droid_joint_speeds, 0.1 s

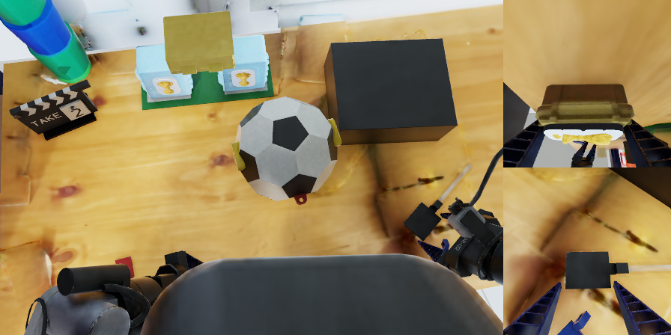R joints 4 -83 48 -100 23 -11 -21, 236 -355 12, 44 44 -79, 70 -71 0, 71. L joints 26 21 -18 -130 39 75 -24, 133 81 27, 9 -49 -87, 99 17 1, 90. Camera 139 2 888, 26 -1 -97, -4 -100 0

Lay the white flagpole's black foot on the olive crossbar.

[-0.07, 0.10, 0.04, 0.14, 0.04, -0.06, -0.01, 0.30, 0.00, 0.00, 0.00, 0.00, 0.00, 0.00, 0.00, 0.52]
